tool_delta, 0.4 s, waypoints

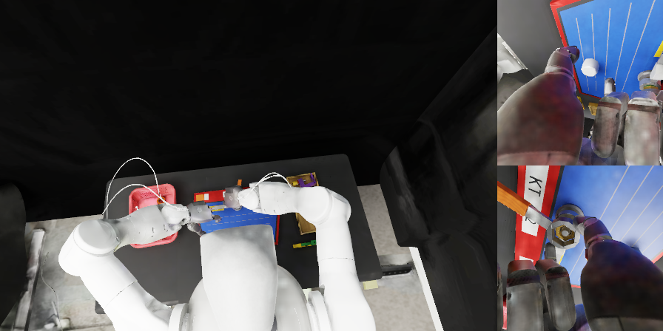R -63 1219 403, 10 94 33, 95 1 -31, 40, tips -52 -70 198, -49 -121 198, -26 -77 96, -8 -80 90, 10 -87 79. L -175 1187 284, 11 99 -12, 69 1 73, 57, tips -54 63 196, -52 129 197, -25 79 99, -6 81 93, 14 87 83. Camera 1295, -1 90 43, 100 1 0

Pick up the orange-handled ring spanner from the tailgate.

R498501506499499501460t500500500 L500500500500500500503t500501500i500499500
